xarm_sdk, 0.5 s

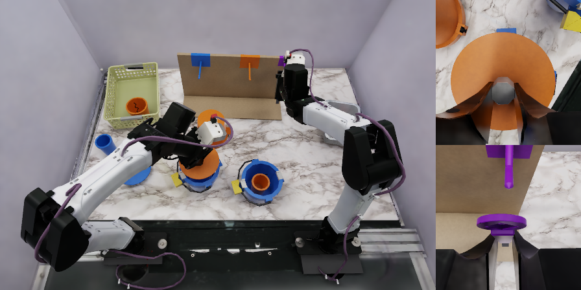R 520 -200 159, 91 -4 -42, -4 -100 2, 18. L 235 97 160, 25 -55 -79, -91 -42 0, 26. Camera -109 44 852, 49 -1 -87, -1 -100 0
right.set_servo_cartesian([519.9, -200.4, 158.9, 177.2, -64.9, 0.3])
right.set_gripper_position(171)
left.set_servo_cartesian([234.6, 97.4, 159.6, -179.9, -37.5, -65.5])
left.set_gripper_position(248)

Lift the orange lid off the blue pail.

right.set_servo_cartesian([524.4, -201.1, 164.0, 178.3, -66.5, -0.8])
right.set_gripper_position(0)
left.set_servo_cartesian([234.6, 97.4, 159.6, -179.8, -37.6, -65.6])
left.set_gripper_position(0)
